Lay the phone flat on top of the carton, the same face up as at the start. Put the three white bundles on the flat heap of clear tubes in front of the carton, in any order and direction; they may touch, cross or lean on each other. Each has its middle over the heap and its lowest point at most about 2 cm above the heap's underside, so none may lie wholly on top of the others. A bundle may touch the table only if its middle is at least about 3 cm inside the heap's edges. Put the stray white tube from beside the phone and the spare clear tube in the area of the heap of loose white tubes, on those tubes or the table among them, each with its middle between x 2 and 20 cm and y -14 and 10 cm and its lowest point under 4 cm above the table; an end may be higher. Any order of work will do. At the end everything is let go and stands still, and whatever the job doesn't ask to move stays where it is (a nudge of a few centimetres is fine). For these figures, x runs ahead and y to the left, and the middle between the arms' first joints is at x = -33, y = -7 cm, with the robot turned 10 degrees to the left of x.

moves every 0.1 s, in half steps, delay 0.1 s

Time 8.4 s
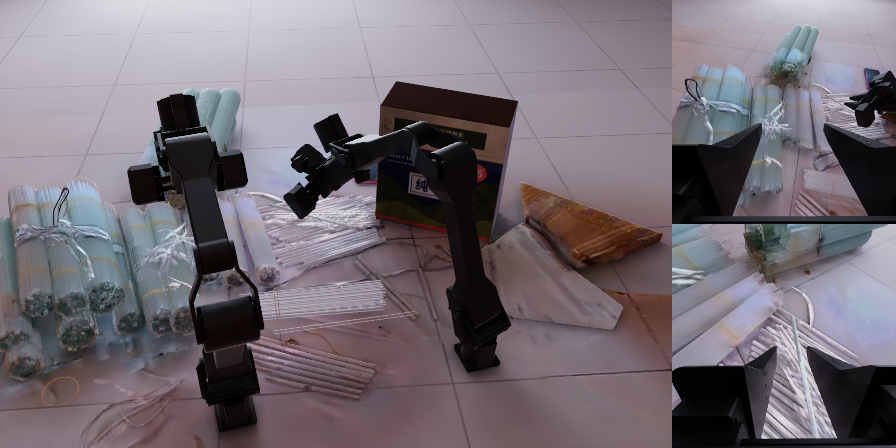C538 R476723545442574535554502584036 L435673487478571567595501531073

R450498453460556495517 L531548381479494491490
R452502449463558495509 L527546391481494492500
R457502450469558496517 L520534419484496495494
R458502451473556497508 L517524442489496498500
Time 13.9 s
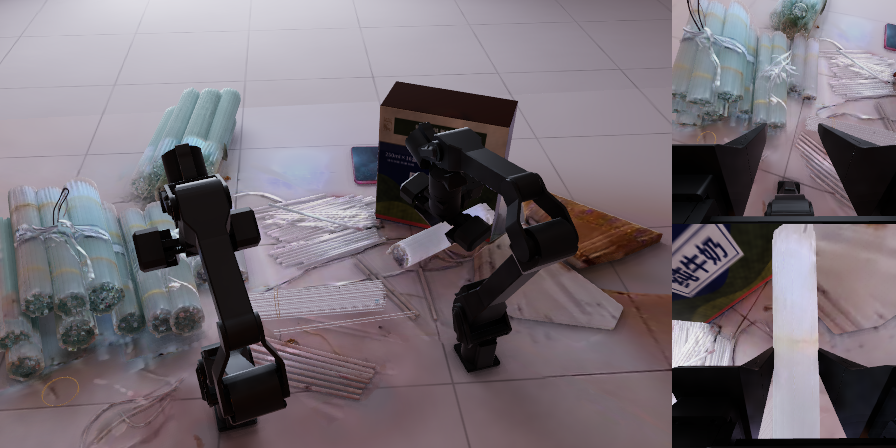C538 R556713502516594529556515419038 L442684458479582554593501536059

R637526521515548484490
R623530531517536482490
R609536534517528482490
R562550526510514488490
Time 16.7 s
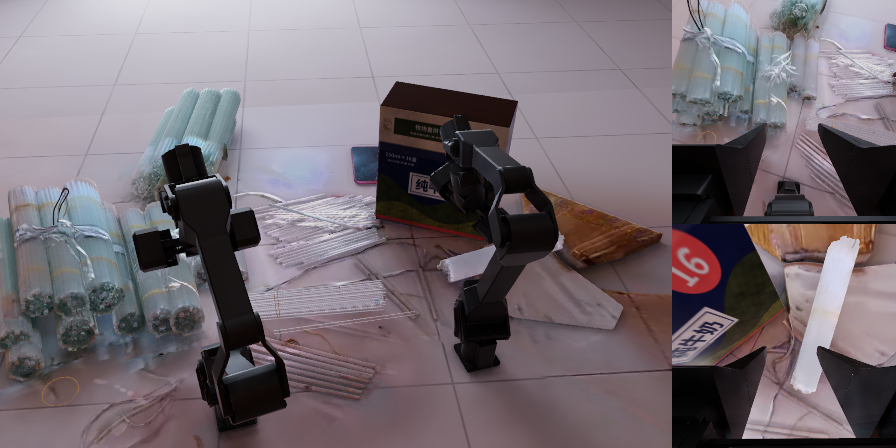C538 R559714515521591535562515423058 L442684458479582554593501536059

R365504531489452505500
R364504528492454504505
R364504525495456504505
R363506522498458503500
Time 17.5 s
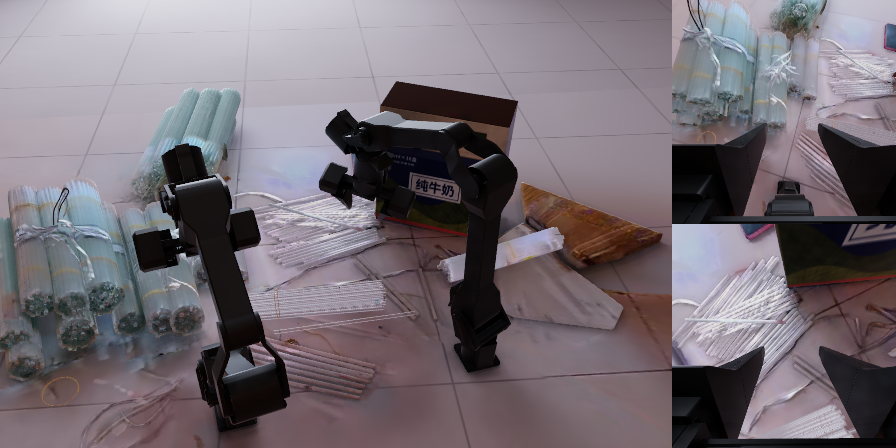C538 R505716523496594533595514470063 L442684458479582554593501536059

R364508511505462503500
R360508508507464504505
R361508507508466506505
R362508505510466507500
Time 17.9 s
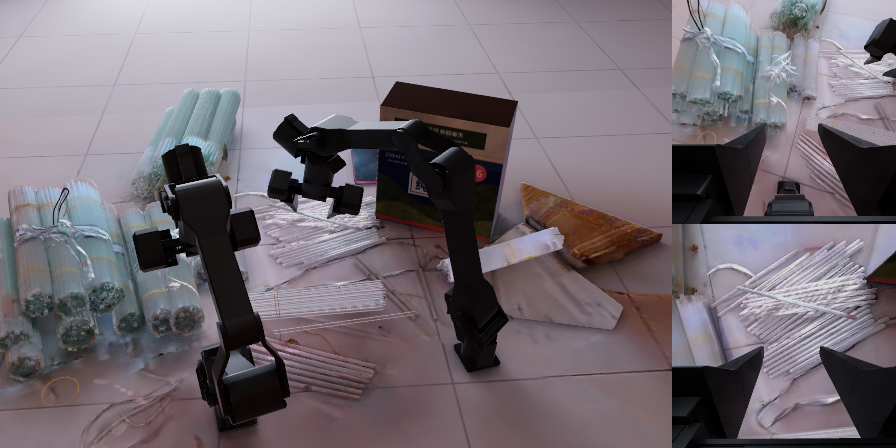C538 R478719525485592535598517496068 L442684458479582554593501536059

R362508502510466507500
R372508502512470508500
R381508503512472508500
R411506501510478507500
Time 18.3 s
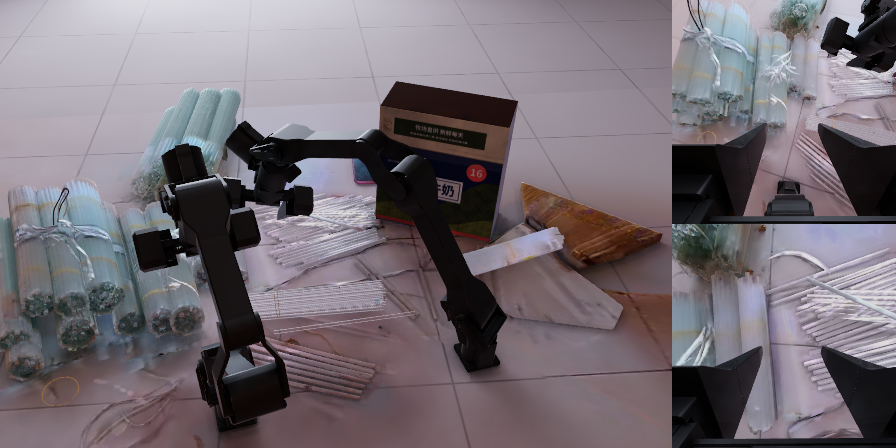C538 R452721526473589537596522519068 L442684458479582554593501536059

R437504501507486504500
R470500502503494502500
R490500501
hold
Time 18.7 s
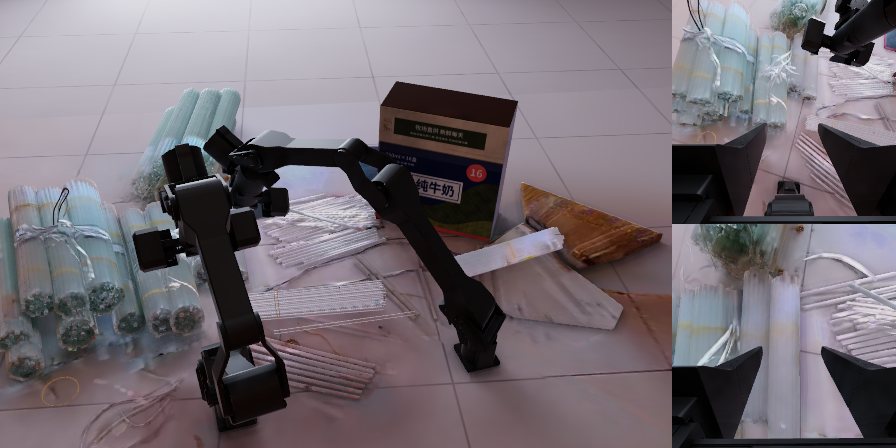C538 R444722526469587538594523525068 L442684458479582554593501536059

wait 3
R497516498
R492532494
R492544494499500502500
R492544494
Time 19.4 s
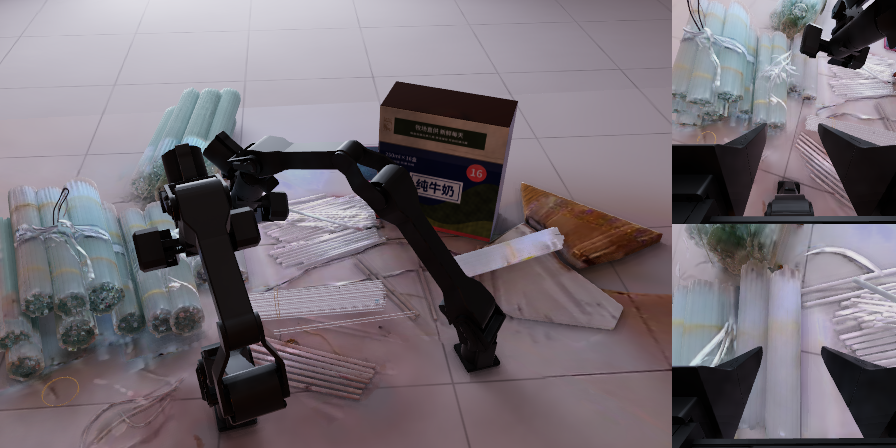C538 R444727525469587537594523526068 L442684458479582554593501536059

R491538496
R492532497
R494526498
R494522498
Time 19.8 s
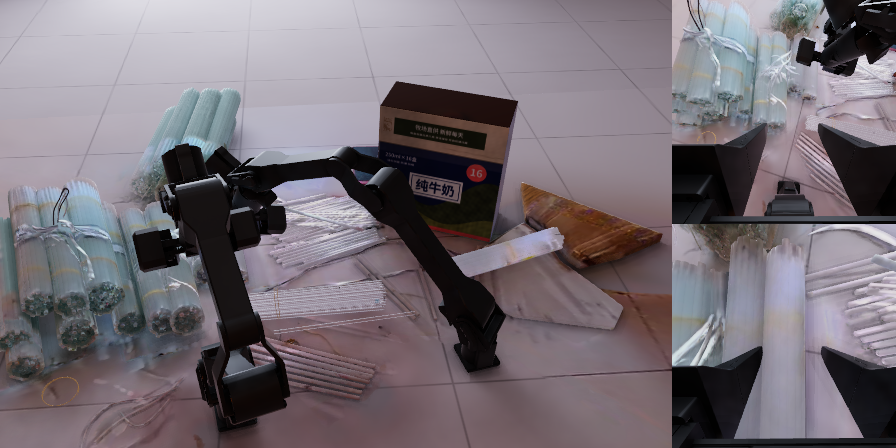C538 R442734525468587537594524525068 L442684458479582554593501536059

R497514498500500500460
R499508497498500499460
R501502498500500500471
R500500500500500500483
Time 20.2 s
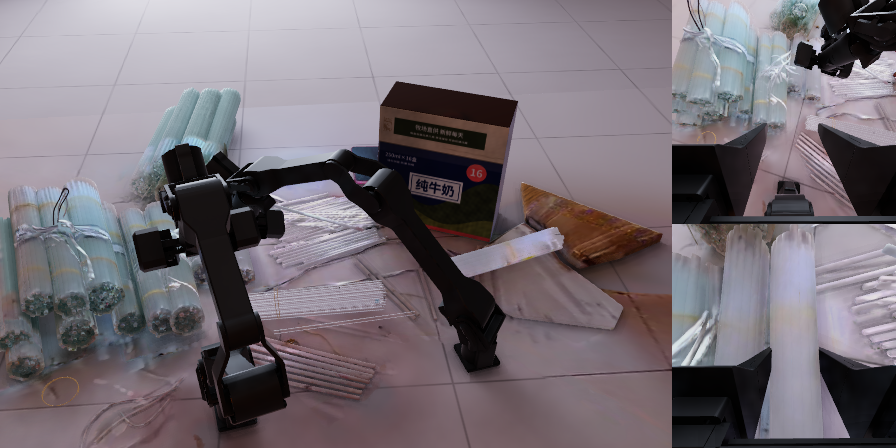C538 R441735524468587537594523526043 L442684458479582554593501536059

R500500500499500502483
R500502500500500500483
R507484500
R515466503
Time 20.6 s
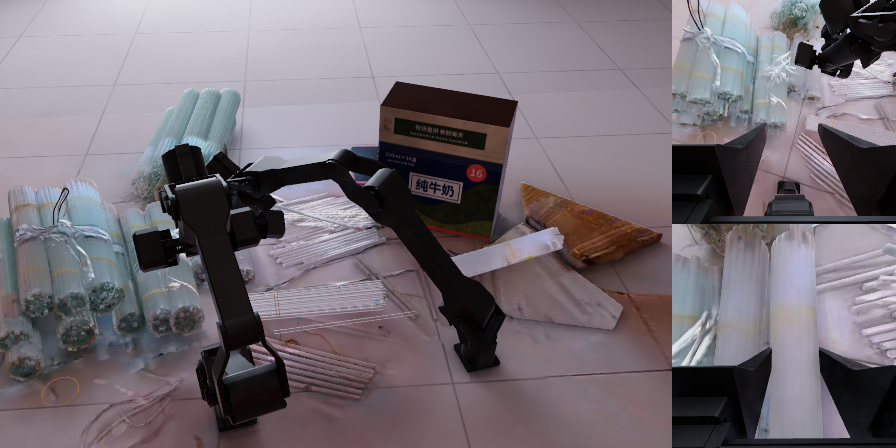C538 R442735524468587537594523525042 L442684458479582554593501536059

R521440504
R524422507
R523426505
R518436505
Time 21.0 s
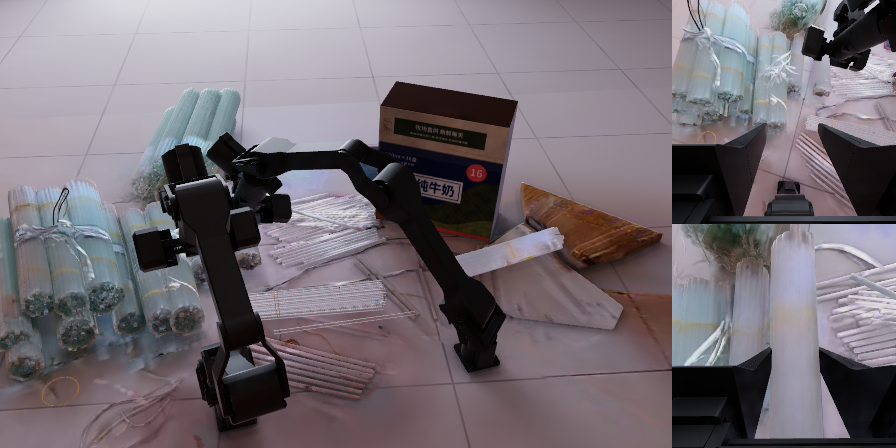C538 R446722526468587537594524525042 L442684458479582554593501536059

R511466502
R503488499
hold
hold
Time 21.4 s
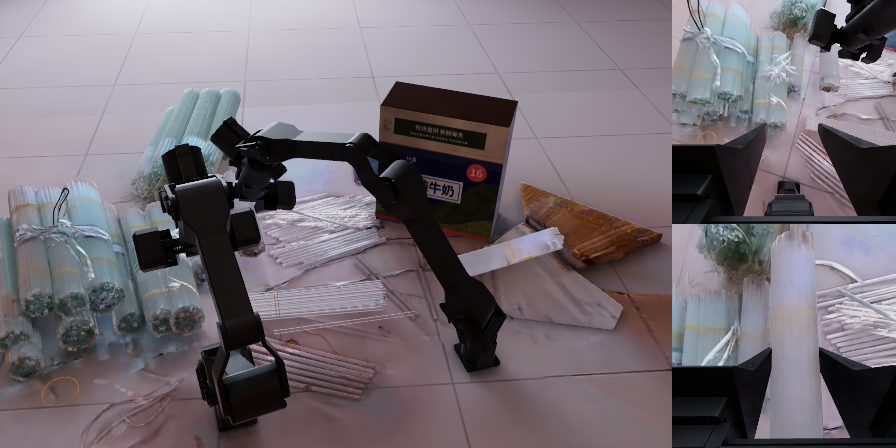C538 R448718526468587537594524525042 L442684458479582554593501536059

R527490496496506499490
R552484491491510496490
R589478485489518495490
R614476477487520494490
R628476469486522496490
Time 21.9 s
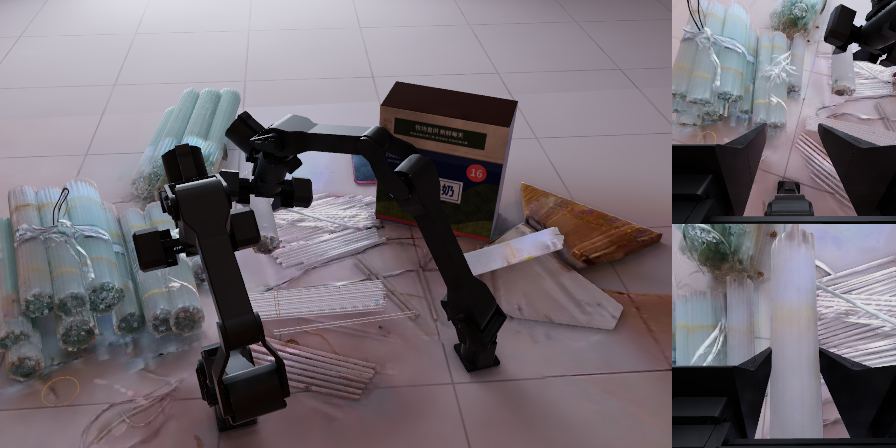C538 R460714523474590534596522516042 L442684458479582554593501536059

R632476470487524498490
R633480466488526499490
R634480464488526499490
R635482462490528501490
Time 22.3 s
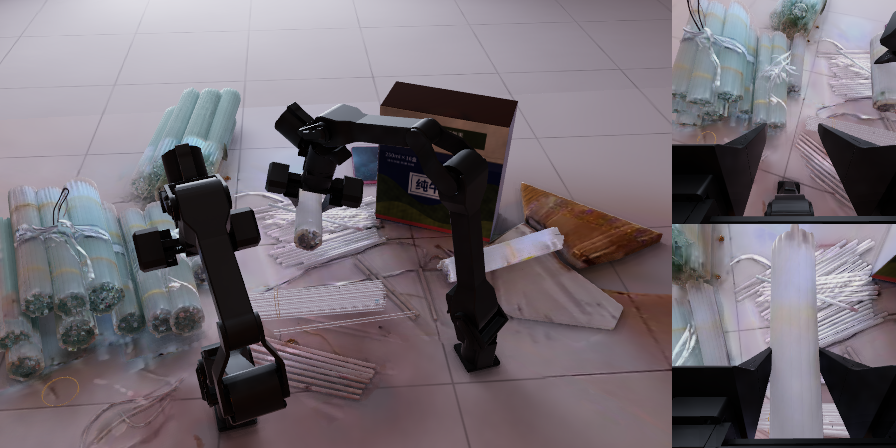C538 R490708516482594530598521494042 L442684458479582554593501536059

R632484460489530502490
R633490458491532503490
R633494458492534502490
R633498458494536501490
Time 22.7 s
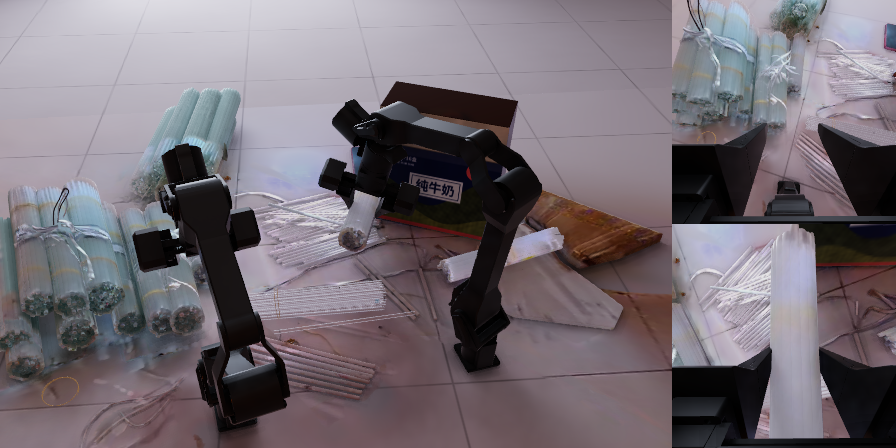C538 R516705508487595528594521472042 L442684458479582554593501536059

R633502458496540499490
R633508458498542499490
R635514459501546498490
R636520465505550496490
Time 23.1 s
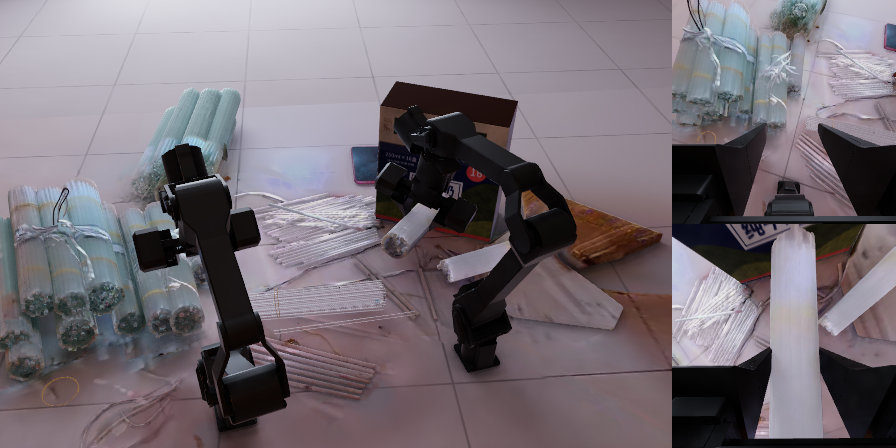C538 R540706501494596529583521449042 L442684458479582554593501536059

R637526471507552493490
R637530478509552489490
R636532482512552486490
R638532488514552483490
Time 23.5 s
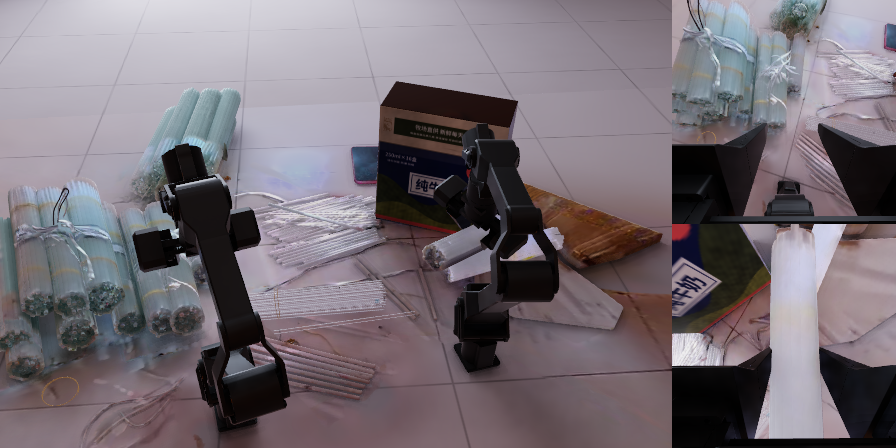C538 R570712496513593533558520421042 L442684458479582554593501536059

R639532489516550479490
R626538494515542481490
R610544496513534484490
R564554501508518491490
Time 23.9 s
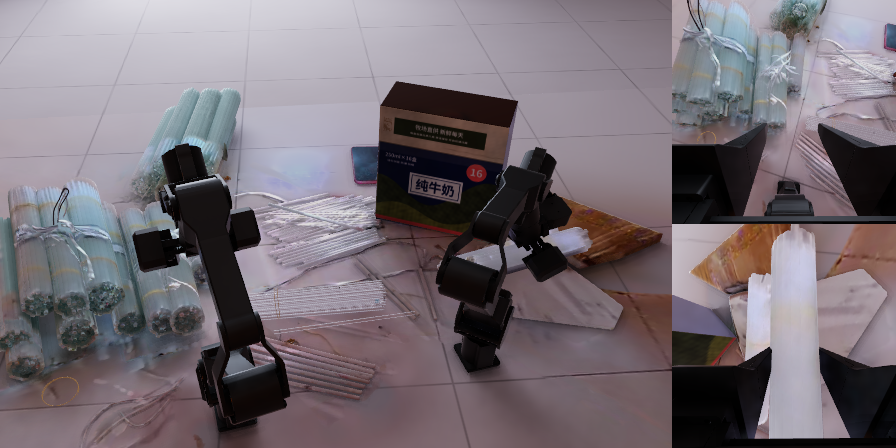C538 R596720495535587534534522409042 L442684458479582554593501536059

R526560505502508497490
R502550508
R499534509
R501516506503500499517
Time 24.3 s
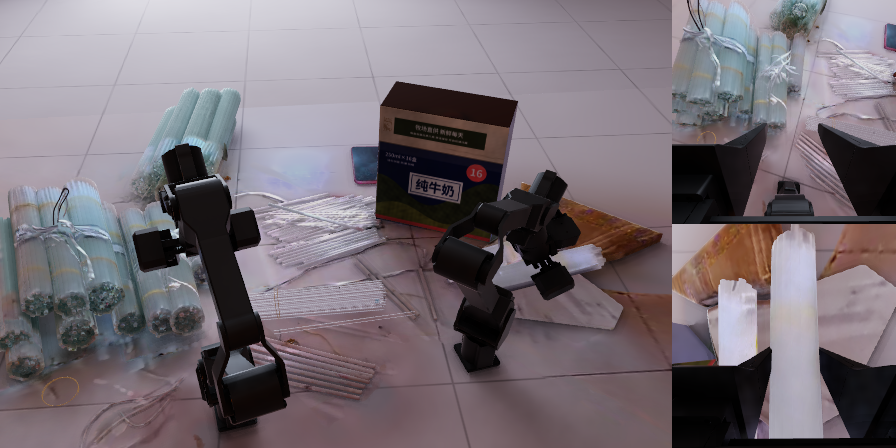C538 R599730496537587534532523408042 L442684458479582554593501536059

R501504503500500500517
R500500500500500500514
hold
hold
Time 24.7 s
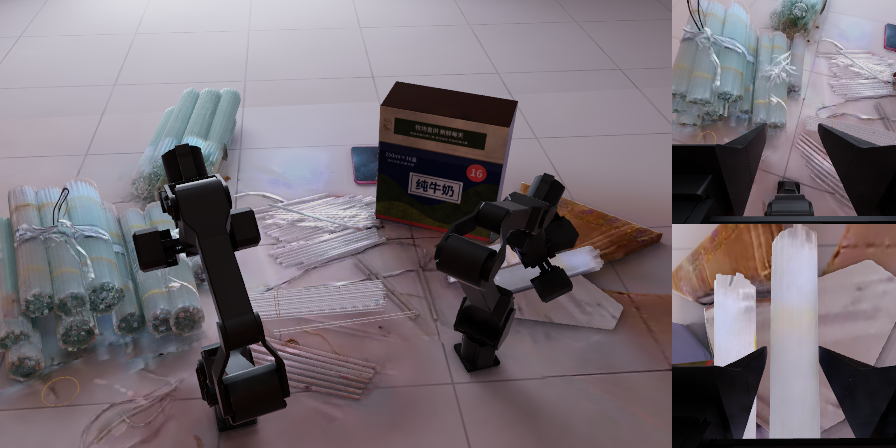C538 R599731496537586534532523408057 L442684458479582554593501536059

hold
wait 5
R502474494
R503448488
R494420494500496500500
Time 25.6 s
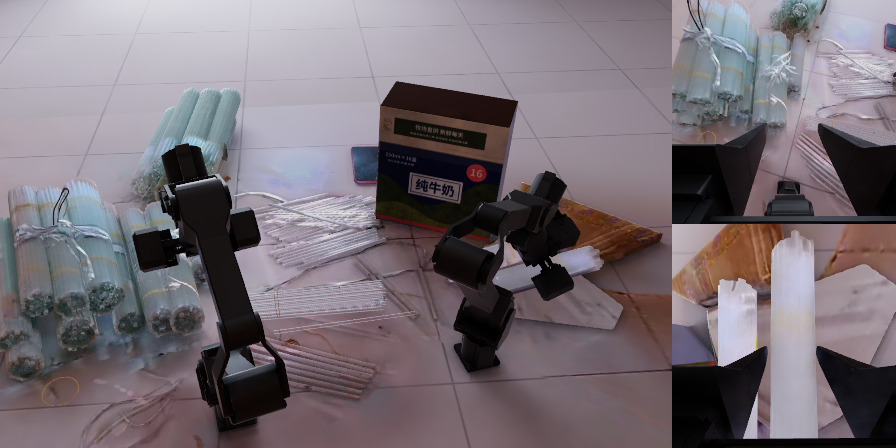C538 R599727496537586534531523408057 L442684458479582554593501536059

R486408500499494502500
R440440522494476508500
R398480543491460513500
R372504549489450517500
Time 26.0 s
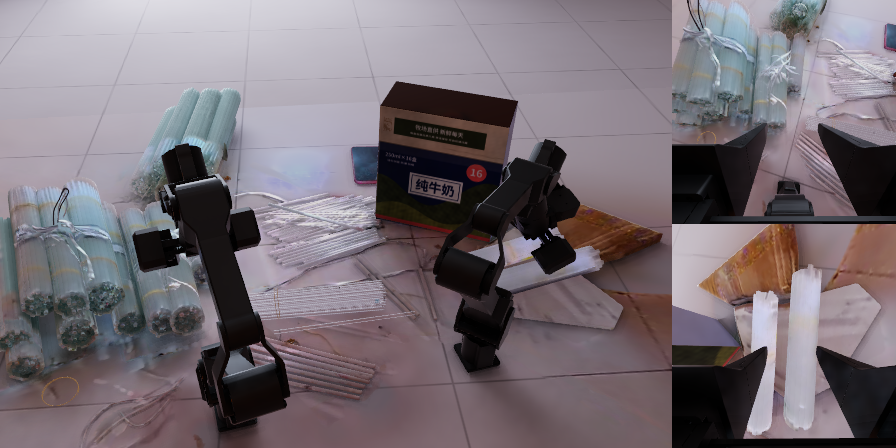C538 R588714499527589537545522413057 L442684458479582554593501536059

R372506549490450515500
R370506544491452513505
R367504542492452512505
R366502536494454508500
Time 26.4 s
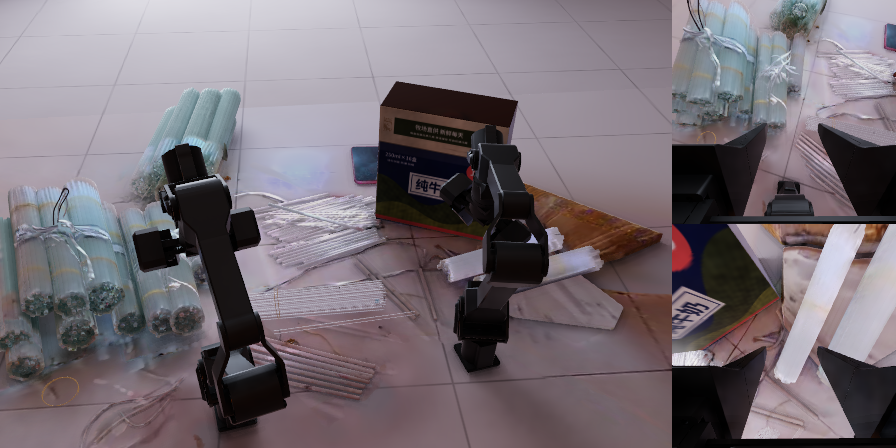C538 R562715508506593537570522432061 L442684458479582554593501536059

R366502532496456507500
R367502527497460505500
R366502524497462505500
R366502522499466504500
